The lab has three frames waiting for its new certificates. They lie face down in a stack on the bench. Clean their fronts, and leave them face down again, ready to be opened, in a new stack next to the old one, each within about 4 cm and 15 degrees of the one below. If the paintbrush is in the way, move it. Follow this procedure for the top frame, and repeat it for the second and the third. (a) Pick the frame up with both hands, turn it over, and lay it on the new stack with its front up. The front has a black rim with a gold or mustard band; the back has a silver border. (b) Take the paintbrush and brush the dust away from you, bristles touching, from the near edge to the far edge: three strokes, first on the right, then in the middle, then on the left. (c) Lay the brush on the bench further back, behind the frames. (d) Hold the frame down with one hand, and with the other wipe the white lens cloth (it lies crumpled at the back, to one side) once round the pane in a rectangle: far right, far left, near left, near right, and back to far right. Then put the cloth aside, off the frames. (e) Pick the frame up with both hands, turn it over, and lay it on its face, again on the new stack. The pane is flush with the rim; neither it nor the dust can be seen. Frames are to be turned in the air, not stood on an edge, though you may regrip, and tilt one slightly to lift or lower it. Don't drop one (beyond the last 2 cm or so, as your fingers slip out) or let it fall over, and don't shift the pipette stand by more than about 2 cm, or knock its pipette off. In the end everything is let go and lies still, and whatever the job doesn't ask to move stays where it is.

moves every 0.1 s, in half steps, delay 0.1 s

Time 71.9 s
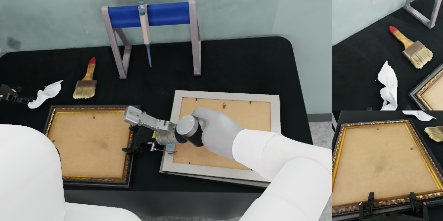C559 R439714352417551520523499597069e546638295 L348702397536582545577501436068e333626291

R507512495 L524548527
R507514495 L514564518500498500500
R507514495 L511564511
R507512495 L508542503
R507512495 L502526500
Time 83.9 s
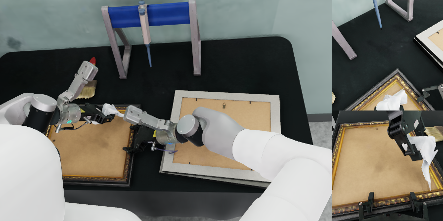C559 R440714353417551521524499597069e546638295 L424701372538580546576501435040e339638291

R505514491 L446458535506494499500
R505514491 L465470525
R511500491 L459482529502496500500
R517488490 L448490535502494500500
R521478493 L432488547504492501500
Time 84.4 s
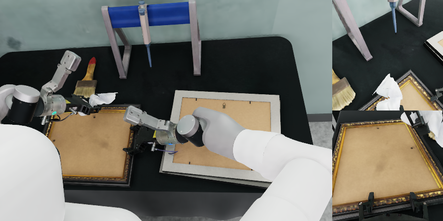C559 R441714352417552520524500597069e546638294 L414695378536579549579502438040e335633289

R514478500 L454492532
R512476500 L454498532502496500500
R514472500 L446500537502496500500
R518466502 L431504543502492502500
R512476502 L454502530
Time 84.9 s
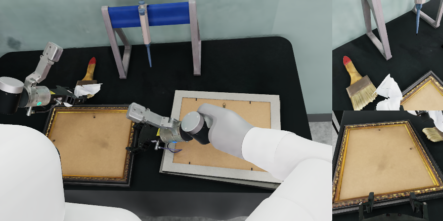C559 R444708351417553520523500597069e551635293 L400693388534578552581503442040e333630289

R506488503 L453506528500496500500
L446508535500496500500
L433510541500492502500
L455506528
L457508528500496500500
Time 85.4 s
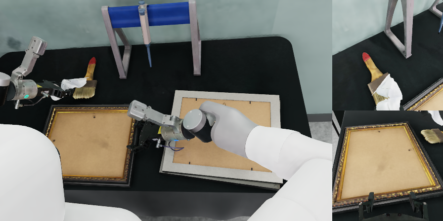C559 R445706351417553520524500597069e552633292 L387695396532578554584504446040e333628290

L450512535500496498500
L435514543498492500500
L457510530498494500500
L459510529500494500500
L452516534498494500500
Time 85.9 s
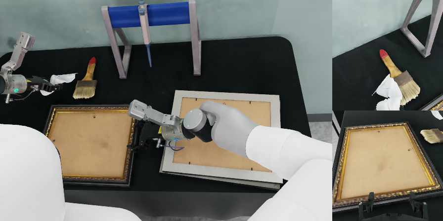C559 R445706351417553520524500597069e552633292 L375697403530578555586503449040e335628293

L439520540496490501500
L459512529498494500500
L465526525496492501500
L463542527494486501500
L456552530492484501500
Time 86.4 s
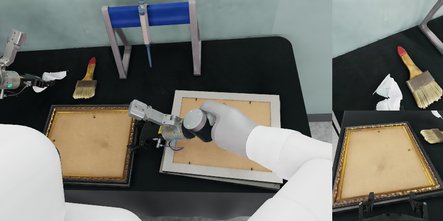C559 R445706351417553520524500597069e552633292 L363703411525580554590501456040e339629299

L474532519494490501500
L493536507
L502552502
L501552496
L501536496
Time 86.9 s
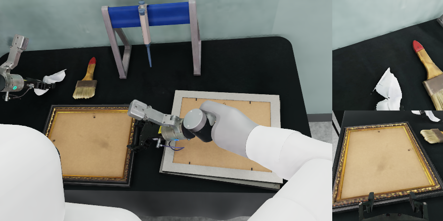C559 R445706351417553520524500597069e552633292 L359713414522582553592500462040e346633304

L502516500500502500530
L502506500500502500530
L502502500500500500522
L502502500500500500505
hold
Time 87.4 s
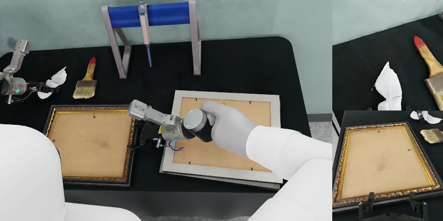C559 R445706351417553520524500597069e552633292 L359716414522582553592500462068e347634305

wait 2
L501482496
L499466494
L495460495
L496468497
L498476496
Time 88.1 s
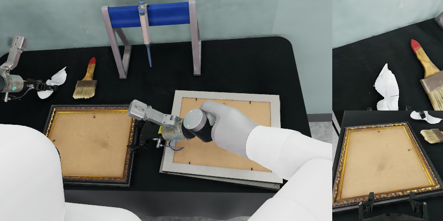C559 R445706351417553520524500597069e552633292 L359711413523582553592500461068e344632303

L498480496
L498482498
L496484499
L496482499
L496482499
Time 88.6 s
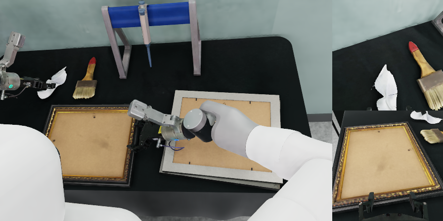C559 R445706351417553520524500597069e552633292 L359706412523582553592500461068e342630301

L498486500
L498492500
L498496502
L496498502
L498498500
